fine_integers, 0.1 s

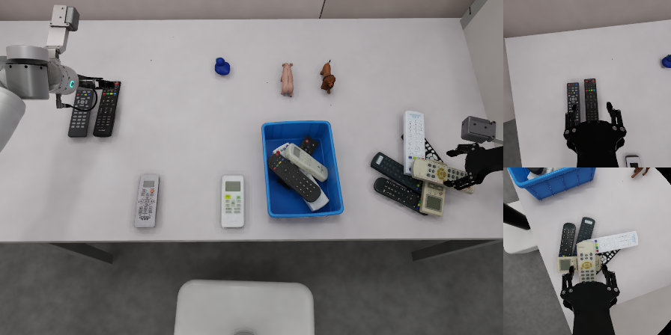R 423 -507 97, 16 40 -90, 95 -31 3, 69. L 653 328 114, 49 -1 -87, -3 -100 0, 71. Camera 148 -5 849, 36 -5 -93, -4 -100 3
42320,-50675,9724,-23040,-16832,-5514,6947,65340,32798,11375,30332,-406,7895,7131

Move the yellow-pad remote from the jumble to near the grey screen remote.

42394,-50200,6799,-23032,-16827,-5432,6968,65347,32794,11375,30343,-413,7884,7240
